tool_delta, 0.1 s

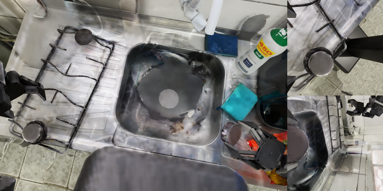R 250 627 41, -79 27 56, 58 0 81, 65. L -342 656 122, 22 89 -39, -85 -1 -52, 95. Camera 881, 0 97 24, 100 0 0

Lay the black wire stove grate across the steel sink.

R500500500500500500489 L462460490512503483511
